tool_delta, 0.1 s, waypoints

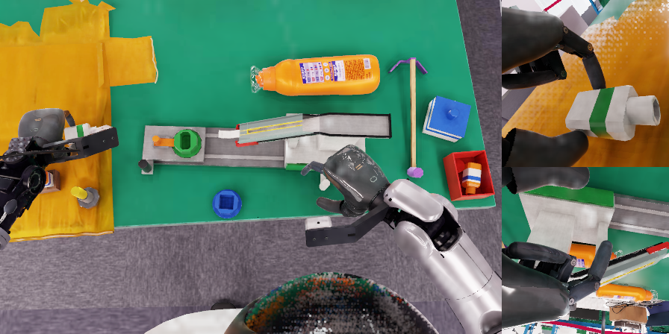R 119 823 170, -54 84 11, -46 -40 80, 53, tips 25 112 132, 35 138 156, 23 95 76, -2 102 77, -25 106 74. L -402 952 313, 0 100 6, 22 6 -97, 38, tips 46 -124 114, 48 -137 149, 20 -97 66, 0 -104 68, -17 -108 66. Camera 985, 0 97 24, 100 0 0

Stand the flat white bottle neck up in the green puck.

R575543527465532497499t500499501i500501500m500500500r500500500 L575560456494523516495t500500500r500500500
